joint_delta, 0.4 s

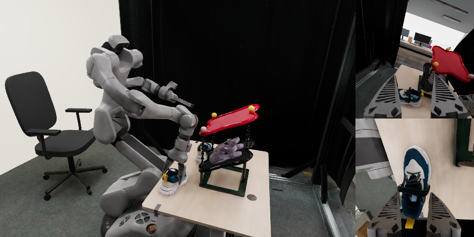R joints -9 -29 -95 -89 -7 -75 78, 392 -175 63, -22 -19 -96, 96 -21 -18, 101. L joints 140 -18 -10 -168 -17 31 -11, 359 269 346, 94 2 -35, 14 -94 31, 118. Camera 780 -1136 786, -32 88 -34, 94 34 0

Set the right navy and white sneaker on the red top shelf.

R503501498499503499501469
